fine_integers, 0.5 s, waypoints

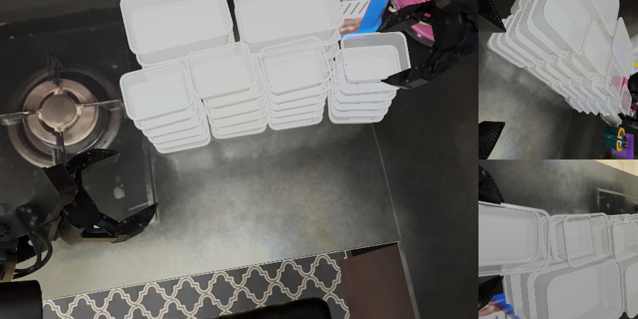R 535 -325 208, 8 64 -76, 99 -12 0, 80. L 406 112 195, 37 -73 -57, -89 -46 1, 103. Camera 200 -12 1023, 24 -5 -97, -18 -98 0
53533,-32507,20793,-19324,-17189,-7074,8031,40586,11201,19476,20711,-12536,10655,10300

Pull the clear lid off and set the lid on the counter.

52751,-32484,22765,-19355,-17178,-7012,3988,40392,8870,18872,20227,-13045,10523,10300
